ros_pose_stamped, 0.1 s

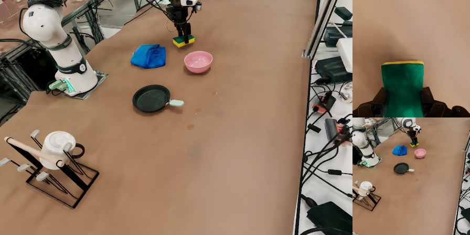R 364 451 47, 0 -1 -100, 80 -60 0, 47. Camera 839 -532 641, -35 56 -75, 91 41 -12
pose: {position: {x: 0.3644, y: 0.4511, z: 0.0471}, orientation: {x: 0.895, y: 0.446, z: -0.002, w: 0.003}}
gripper: {position: 0.0467}

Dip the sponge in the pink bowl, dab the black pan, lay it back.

pose: {position: {x: 0.3678, y: 0.4582, z: 0.0304}, orientation: {x: 0.895, y: 0.446, z: -0.005, w: 0.004}}
gripper: {position: 0.0073}
